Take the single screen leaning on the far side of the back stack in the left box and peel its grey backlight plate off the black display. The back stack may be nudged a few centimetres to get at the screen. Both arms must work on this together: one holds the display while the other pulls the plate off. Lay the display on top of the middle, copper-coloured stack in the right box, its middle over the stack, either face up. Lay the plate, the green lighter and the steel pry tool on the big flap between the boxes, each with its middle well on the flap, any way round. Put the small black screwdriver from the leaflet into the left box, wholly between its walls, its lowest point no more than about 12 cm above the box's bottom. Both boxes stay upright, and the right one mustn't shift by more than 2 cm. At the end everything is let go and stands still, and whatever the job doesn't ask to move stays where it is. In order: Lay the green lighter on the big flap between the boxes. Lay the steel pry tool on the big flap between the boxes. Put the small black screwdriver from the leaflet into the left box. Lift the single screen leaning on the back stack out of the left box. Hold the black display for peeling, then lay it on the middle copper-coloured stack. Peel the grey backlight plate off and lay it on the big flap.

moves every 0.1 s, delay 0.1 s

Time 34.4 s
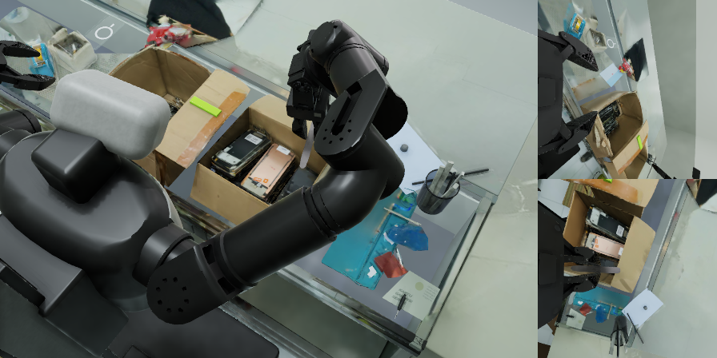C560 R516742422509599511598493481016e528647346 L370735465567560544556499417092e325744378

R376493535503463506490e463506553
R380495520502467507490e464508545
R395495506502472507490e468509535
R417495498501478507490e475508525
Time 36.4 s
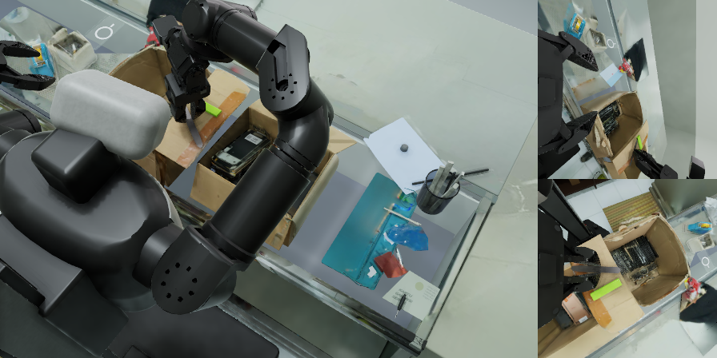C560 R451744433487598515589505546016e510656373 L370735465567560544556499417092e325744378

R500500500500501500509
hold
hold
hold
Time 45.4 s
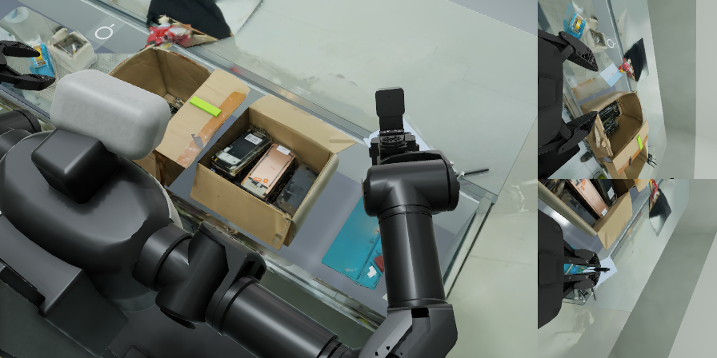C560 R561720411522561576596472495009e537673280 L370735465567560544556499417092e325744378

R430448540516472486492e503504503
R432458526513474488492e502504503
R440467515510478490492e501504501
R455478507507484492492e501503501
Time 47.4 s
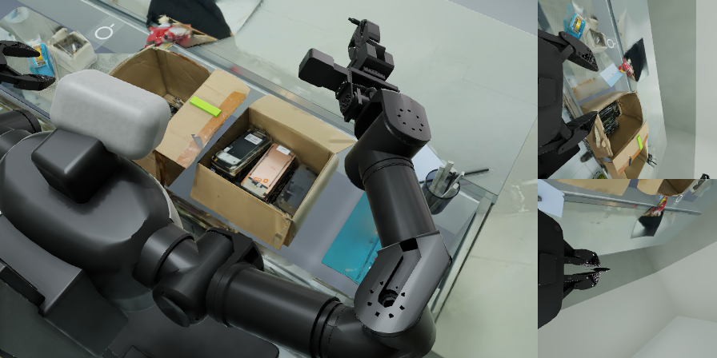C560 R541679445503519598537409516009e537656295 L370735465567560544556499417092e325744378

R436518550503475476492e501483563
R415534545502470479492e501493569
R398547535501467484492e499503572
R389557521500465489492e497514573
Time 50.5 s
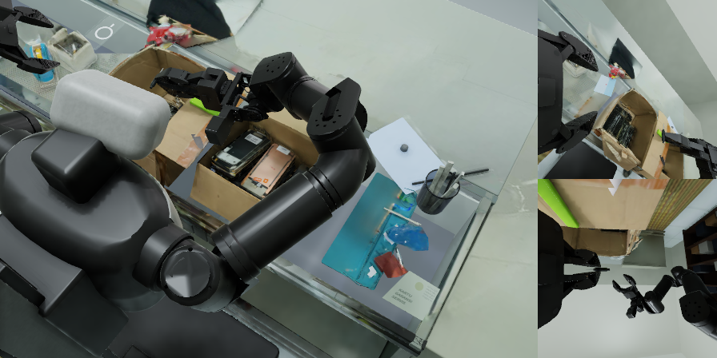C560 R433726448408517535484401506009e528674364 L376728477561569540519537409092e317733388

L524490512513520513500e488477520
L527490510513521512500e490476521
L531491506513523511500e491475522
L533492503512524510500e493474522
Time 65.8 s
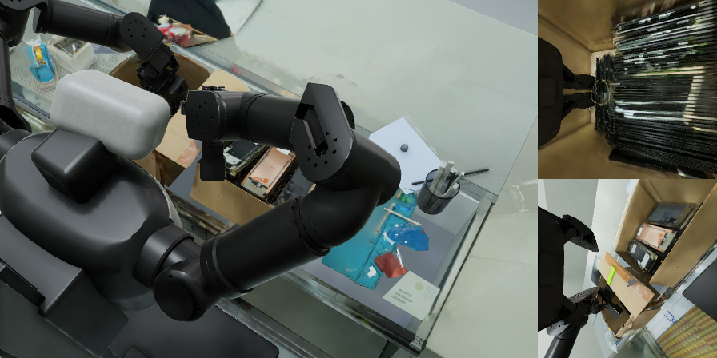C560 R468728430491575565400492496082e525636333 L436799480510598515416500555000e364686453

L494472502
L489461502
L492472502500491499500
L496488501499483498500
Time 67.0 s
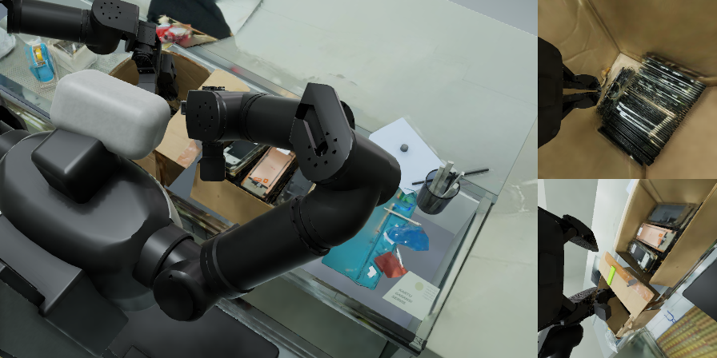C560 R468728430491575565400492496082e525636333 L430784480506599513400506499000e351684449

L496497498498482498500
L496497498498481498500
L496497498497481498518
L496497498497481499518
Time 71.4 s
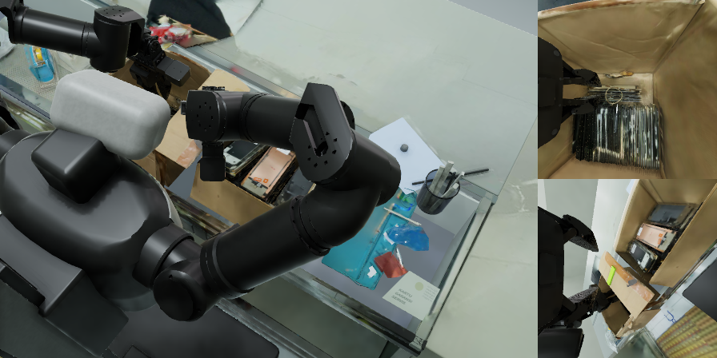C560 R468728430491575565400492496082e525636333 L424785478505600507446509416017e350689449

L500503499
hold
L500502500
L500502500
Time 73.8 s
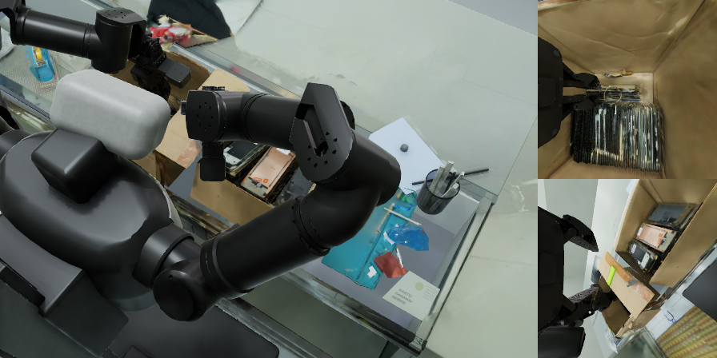C560 R468728430491575565400492496082e525636333 L424785478505600507446508416005e350689449

L500455500
L502448501
L502448500
L501448499
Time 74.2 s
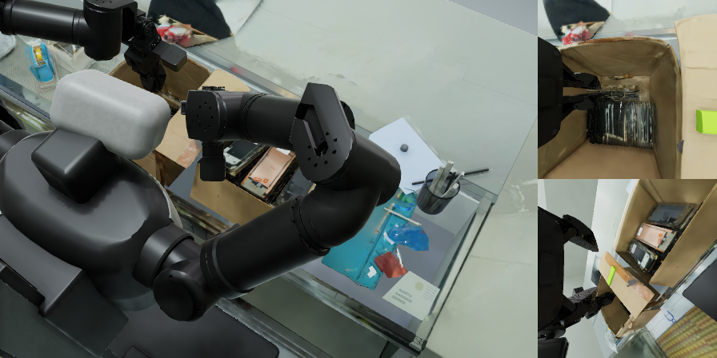C560 R468728430491575565400492496082e525636333 L424769477504600506446507416005e348682448

L500448498
L500447496
L500447495
L500447494
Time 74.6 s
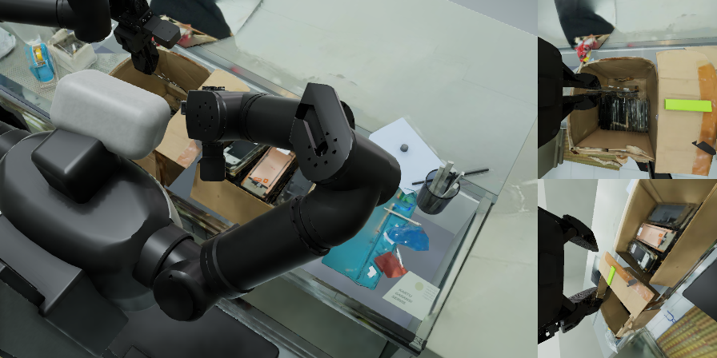C560 R468728430491575565400492496082e525636333 L423748475504600506446507416005e345675446

L499448493
L498448491
L498448490
L500468495
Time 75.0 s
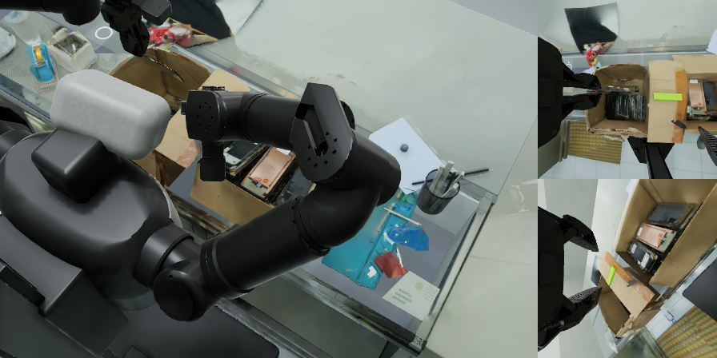C560 R468728430491575565400492496082e525636333 L421726470504600506446507416005e343668444

L502488500
hold
hold
L501500502502501499496e499501500
L503503509504503498496e496503499
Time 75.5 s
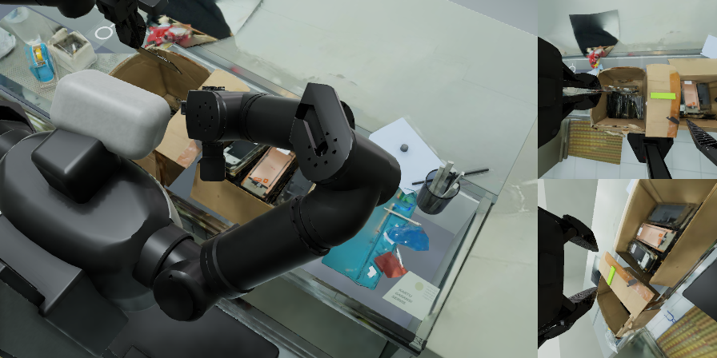C560 R468728430491575565400492496082e525636333 L422723470505600508446509417005e343666443

L505506518508505497496e494507499
L507510525511507496496e491510498
L511513527513510495496e488513497
L515513528516513493496e485516496
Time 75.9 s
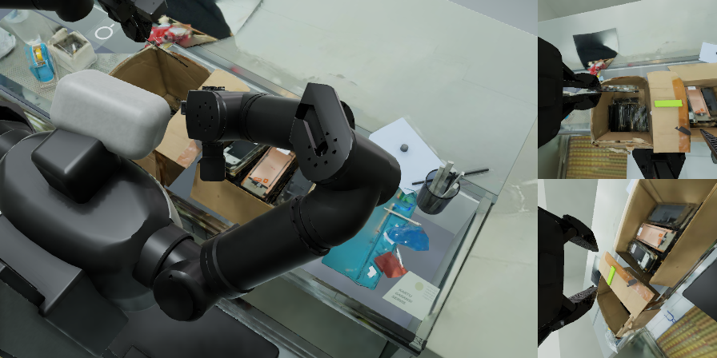C560 R468728430491575565400492496082e525636333 L426725480514596523438527426005e339669442

L520512526517515491496e483518494
L523511520517517490496e482519493
L526510513517519489496e481520491
L529509502516520488496e481520490
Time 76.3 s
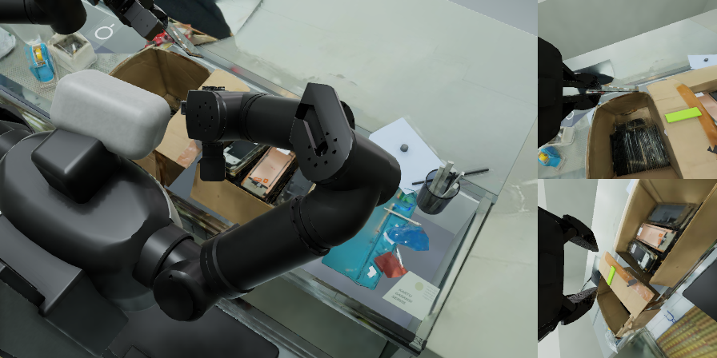C560 R468728430491575565400492496082e525636333 L437728490537583542429554455005e333676439

L530508491514521488496e482520489
L530506479512522487496e482519487
L528505469511522486496e481519485
L524505460509521486496e482517485
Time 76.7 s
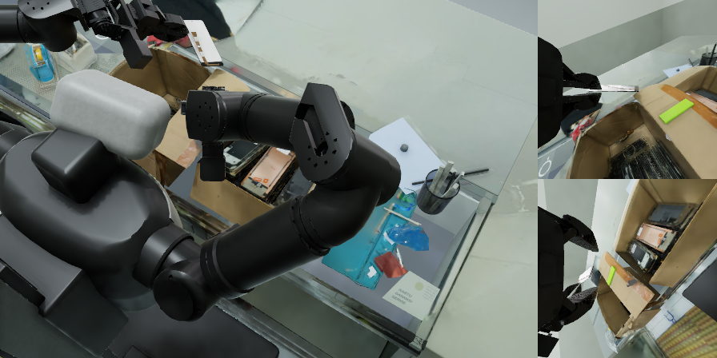C560 R468728430491575565400492496082e525636333 L450728485562566543432572488005e326683435

L520505453506521487496e484515484
L515503450504519488496e485513485
L510502451503517489496e487511485
L506500454502516490496e489509486
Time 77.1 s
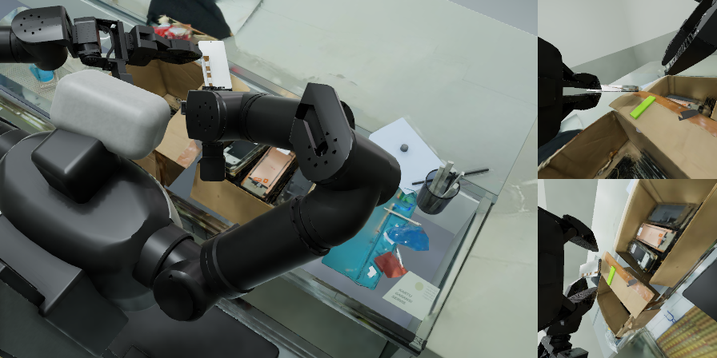C560 R468728430491575565400492496082e525636333 L459728466584548526448584514005e320689429

L502501461500513492496e491508488
L500501471499508495496e493506491
L500500483500505497496e496504495
L500499492e498502498
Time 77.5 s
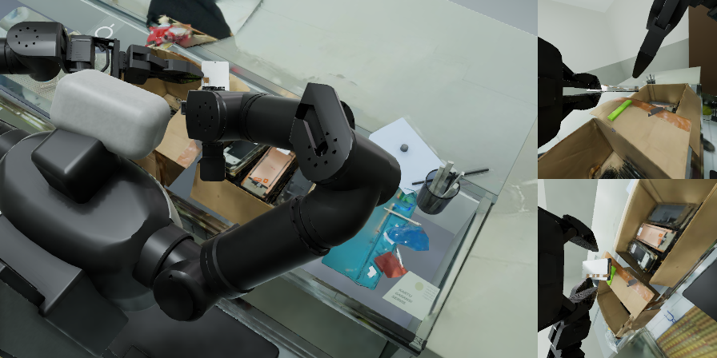C560 R468728430491575565400492496082e525636333 L460728451591539512460589523005e317692425

hold
hold
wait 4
R499503503
R499506505500500501500
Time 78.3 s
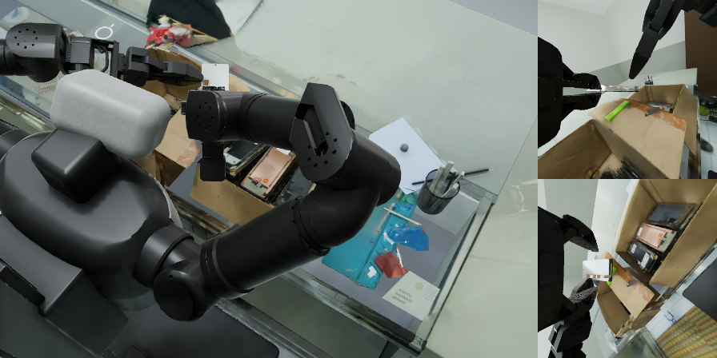C560 R468728430491575566400492496082e525636334 L460728450592538511461589523005e316692425

R499508506
R499508506
R499507505
R499507505499500501500
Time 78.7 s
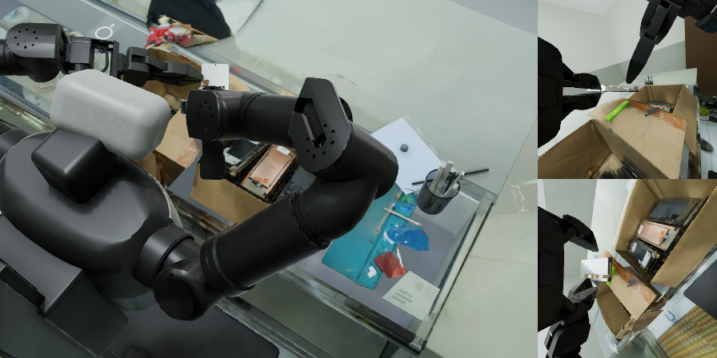C560 R467730433491575566400491496082e524637337 L460728450592538511461589523005e316692425

R500506504
R500505504
R500505504
R499505504
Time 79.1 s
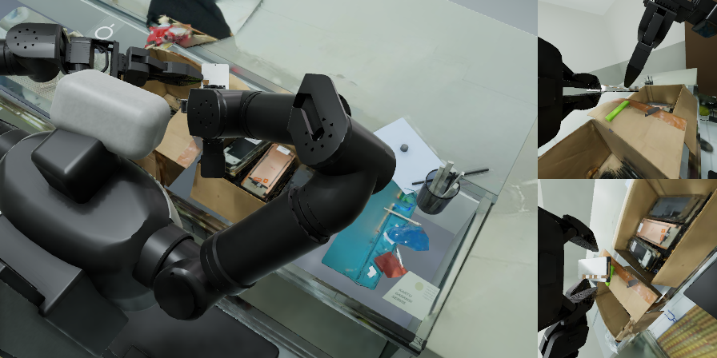C560 R467732434490575565401490496082e524637339 L460728450592538511461589523005e316692425

R500505503
R500505503
R500505503
R499505503
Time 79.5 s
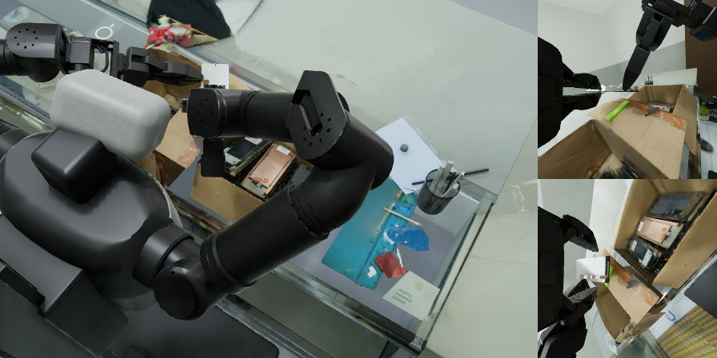C560 R466734436490575565401490496082e524638341 L460728450592538511461589523005e316692425

R500505503
R500503502
R500503502
R500504503
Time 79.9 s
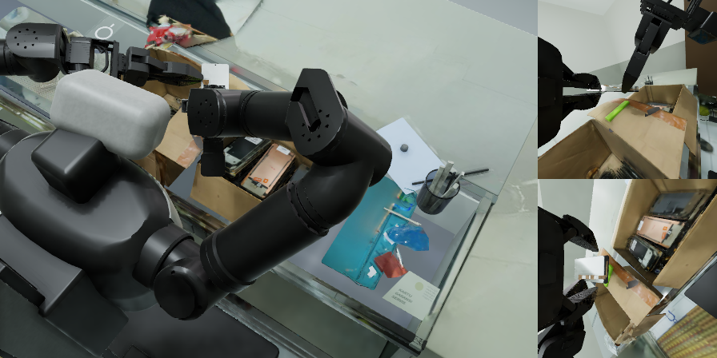C560 R466735437490575565401490496082e523639342 L460728450592538511461589523005e316692425

R500505503
R500504502
R500502501499500501469
R500501500499500501469
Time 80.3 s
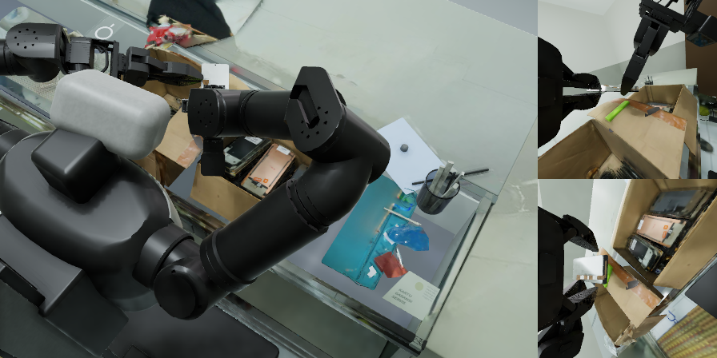C560 R466736438490575565401490496080e523639344 L460728450592538511461589523005e316692425

R500501500500500500475
R500500500500500500489
R500500500500500500489
R500501500500500500489
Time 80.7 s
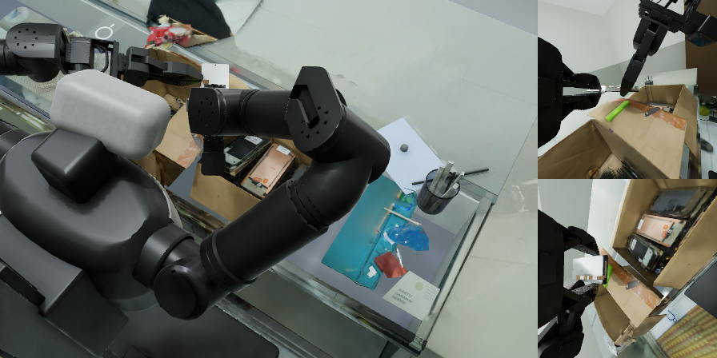C560 R466736438490576565401490496064e523639344 L460728450592538511461589524005e316692425

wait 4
L500500500500500500514
L500500500500500500513
L500501500500500500510
hold
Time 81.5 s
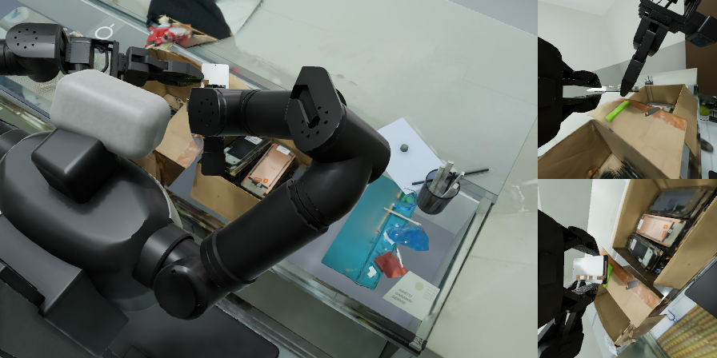C560 R466736438490576565401490496064e523639344 L460728450592538511461589524014e316692424

hold
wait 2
L494498500
L489496499
L487493500
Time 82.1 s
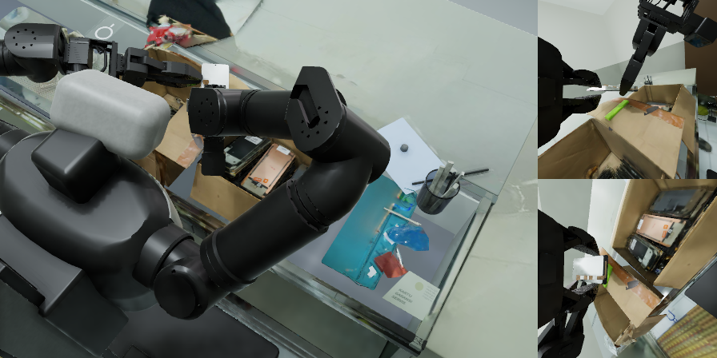C560 R466736438490576565401490496064e523639344 L458728450592538511461589523016e316693424

L493491499497499507500
L499490499495498514500
L504484497496500516500
L503486497496500516500
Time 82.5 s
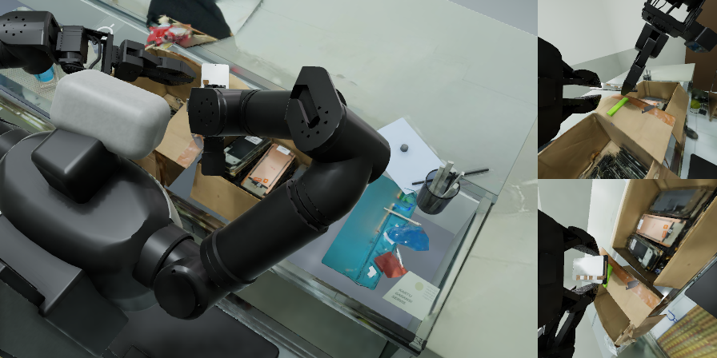C560 R466736438490576565401490496064e523639344 L455726449585551509448584517016e316691424

L505487500496500516500
L506489500495500516500
L508490500495500517500
L510491500496499517500
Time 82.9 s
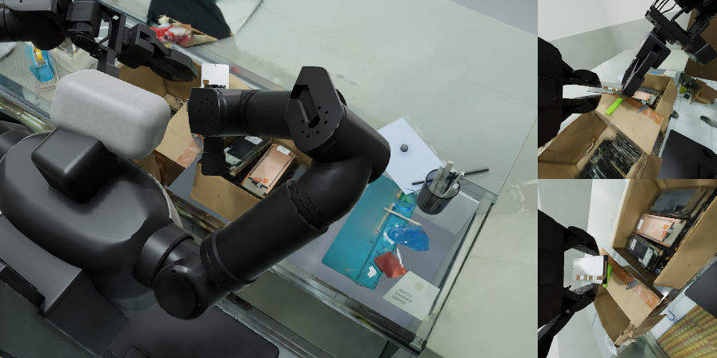C560 R466736438490576565401490496064e523639344 L456723447569572503428569509016e326681434

L512493499496499516507
L512495498495500516507
L512497499495500517517
L512498499495499517514
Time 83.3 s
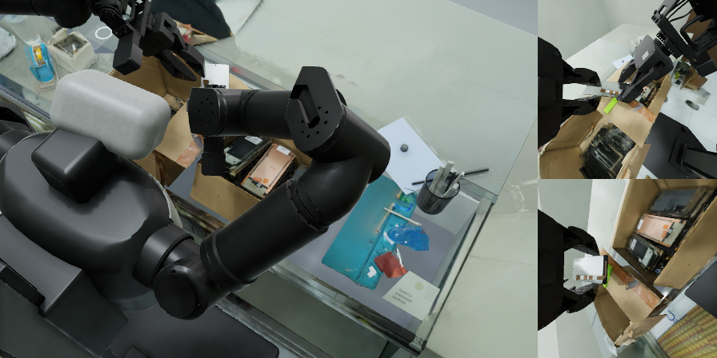C560 R466736438490576565401490496064e523639344 L460722446546589496411546503024e342669443

L509498499497499509510
L508499499497500508516
L507501497496499512514
L508501497497500511510
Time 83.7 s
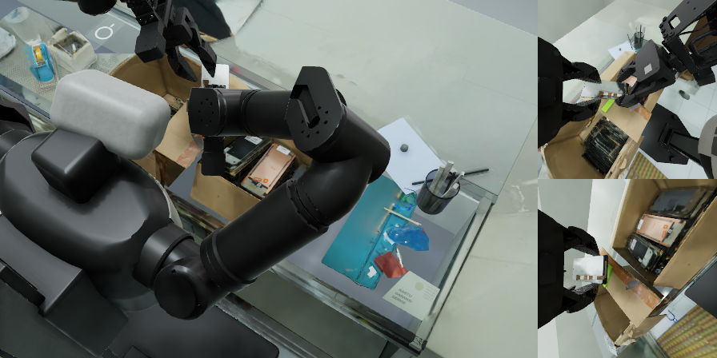C560 R466736438490576565401490496064e523639344 L463723445533594492406533500040e354662446

L507502497497500509516
L506503497496499509514
L506502496496499510510
L505501497498500508500
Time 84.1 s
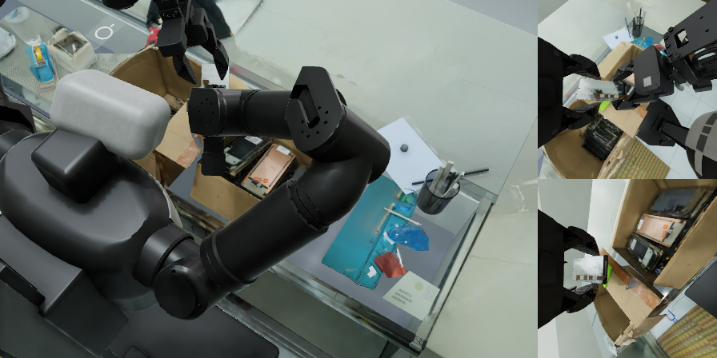C560 R466736438490576565401490496064e523639344 L465724443519597487402519498057e365659447

L505501497498500506514
L503502496497499506513
L503502497498499506510
L503502497498500506500
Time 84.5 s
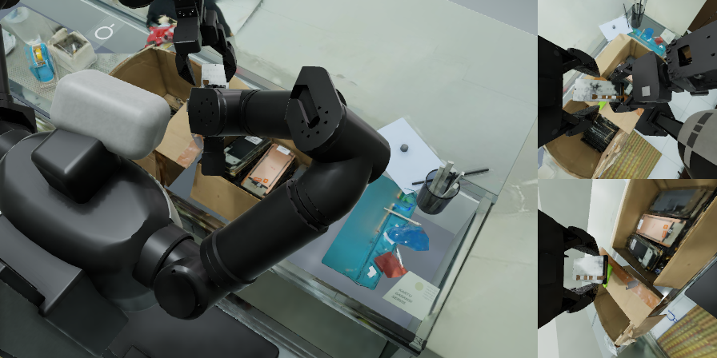C560 R466736438490576565401490496064e523639344 L466725442509598483400508497071e374657448

L502502497498500505500
L502502498498500505500
L501501498499500503500
L501501498499500502500
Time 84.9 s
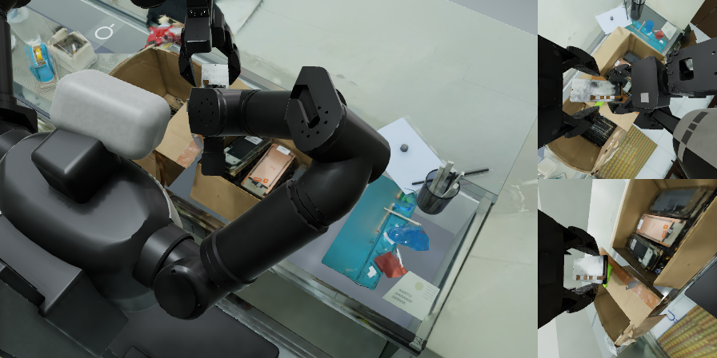C560 R466736438490576565401490496064e523639344 L467725441503598481400502497072e379657448

L500501498499500503500
L500502498499499504500
L501502498498499503500
L501501498498500503500
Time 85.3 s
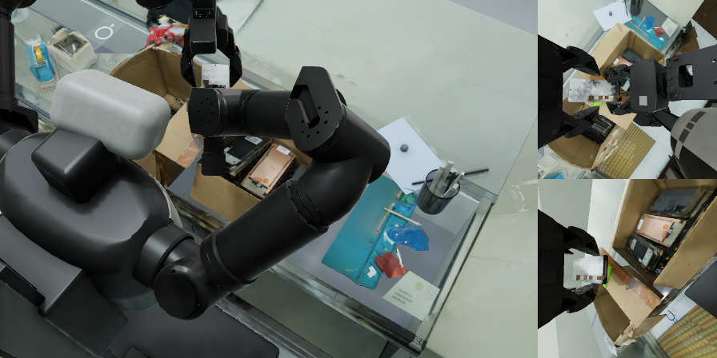C560 R466736438490576565401490496064e523639344 L467726440499598480400498496072e382657447

L500501498499500503500e508494497
L500501497499500503500e508493496
L500501499500500503500
L500501499499500503500
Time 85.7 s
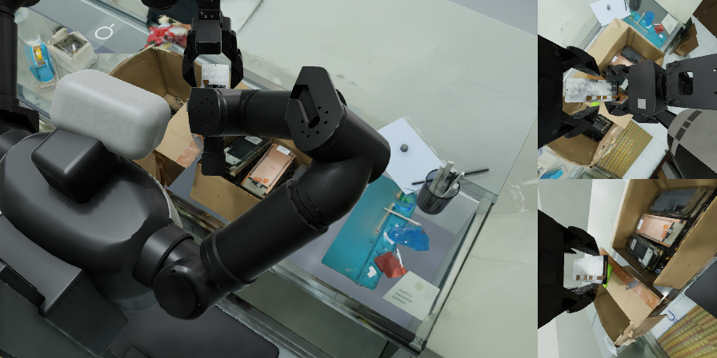C560 R466736438490576565401490496064e523639344 L467727439494597478400493496072e385656446

L500501498499500503500
L501501498499500503500
L501501498499500503500
Le505495497
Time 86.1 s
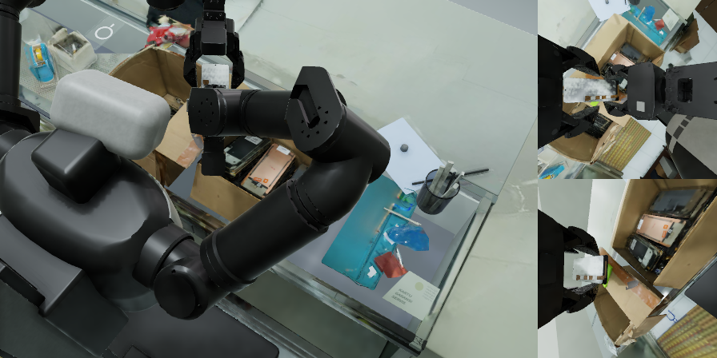C560 R466736438490576565401490496064e523639344 L467727438491597477401490497072e387656446

Le502494497
hold
hold
hold
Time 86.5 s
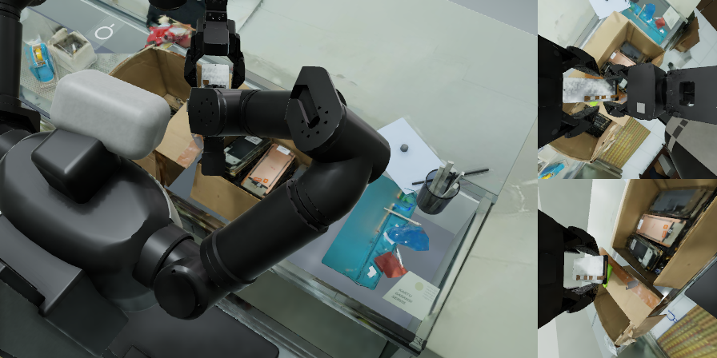C560 R466736438490576565401490496064e523639344 L467728438490597477401489497072e388655445

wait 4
L500505501499499501500e502503501
L499516503499499503500e507507502
L498520503499499504500e508509502
L499513501e505506502
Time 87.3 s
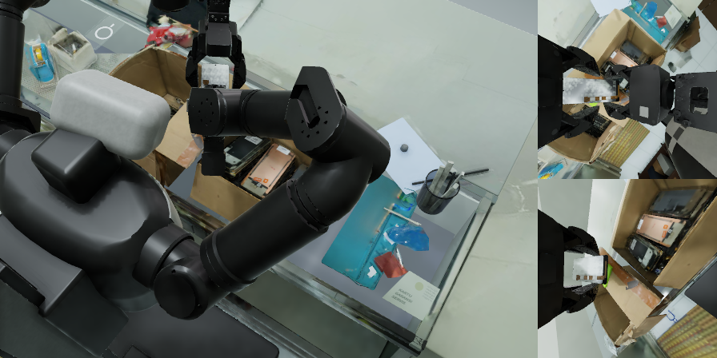C560 R466736438490576565401490496064e523639344 L467731439488596476401487496072e389656446

L500504501
hold
hold
hold
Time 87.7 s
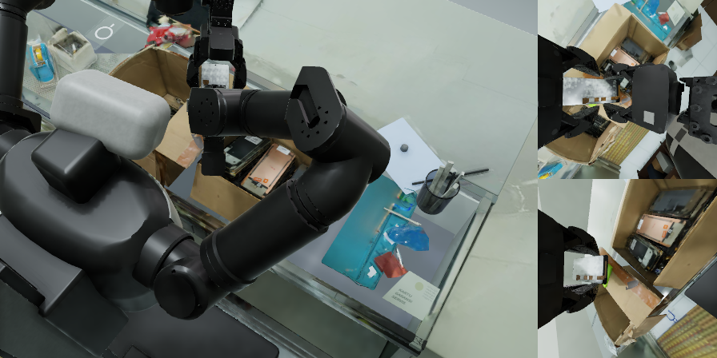C560 R466736438490576565401490496064e523639344 L467733439487596475401485495072e391657446

L499500500500500500494
L499500500500500500494
L500500500500500500488
L500500500500500500488
L500500499500500500488
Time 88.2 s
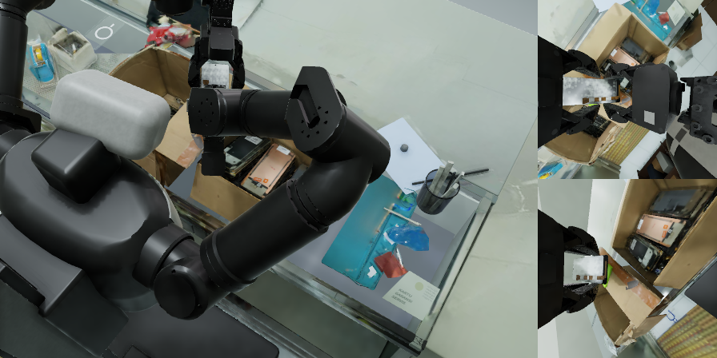C560 R466736438490576565401490496064e523639344 L467733439487596475401485495064e391657446

L500500499500500500490
L500500500500500500494
L500500500500500500494
L500499499500501497494
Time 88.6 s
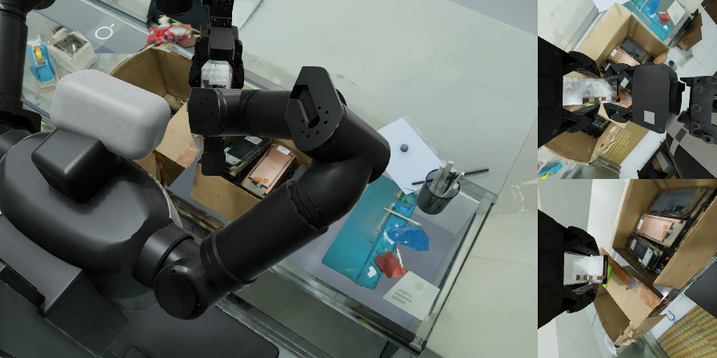C560 R466736438490576565401490496064e523639344 L467733439487596475401485495062e390657446

L500498499500501493504
L500497499500502491500
L501496499500502491500
L501497500500502492500
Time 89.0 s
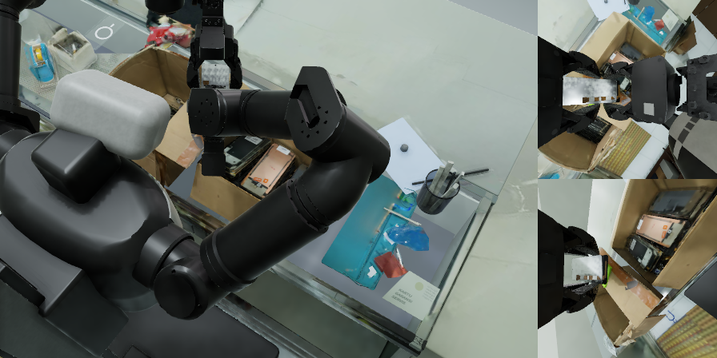C560 R466737437490576565401490496064e523639344 L467732439495597475400494498062e385657447

L501497500500502493500
L500498500500500500500
L499500500500498507500
L500501500500497510500
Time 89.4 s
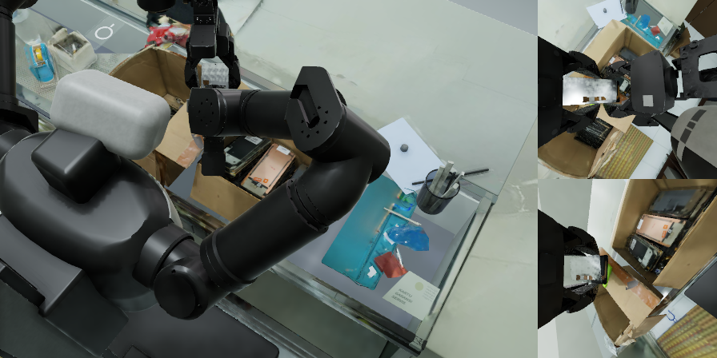C560 R466736438490576565401490496064e523639344 L467731439498597475400498499062e383657447

L500503501500497511500
L500503501500497510500
L500502500500497510500
L500501500500498509500e521493491
